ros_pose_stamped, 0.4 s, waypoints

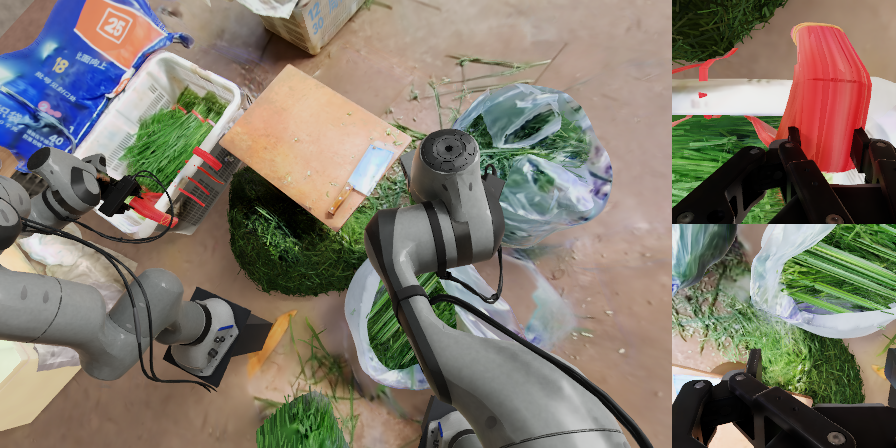R 432 -121 687, 0 0 -100, -100 4 0, 88. L 251 789 453, 0 -1 -100, -98 20 0, 37. Camera 213 -133 1444, 19 25 -95, 37 -91 -17
right_pose: {position: {x: 0.4321, y: -0.1214, z: 0.6868}, orientation: {x: 0.694, y: -0.720, z: -0.001, w: 0.000}}
right_gripper: {position: 0.0876}
left_pose: {position: {x: 0.2512, y: 0.7886, z: 0.4527}, orientation: {x: 0.633, y: -0.774, z: 0.002, w: 0.003}}
left_gripper: {position: 0.0373}

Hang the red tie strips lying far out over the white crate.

right_pose: {position: {x: 0.4323, y: -0.1213, z: 0.6868}, orientation: {x: 0.695, y: -0.719, z: -0.002, w: 0.001}}
right_gripper: {position: 0.0871}
left_pose: {position: {x: 0.2533, y: 0.7906, z: 0.4095}, orientation: {x: 0.633, y: -0.774, z: 0.000, w: 0.000}}
left_gripper: {position: 0.0000}
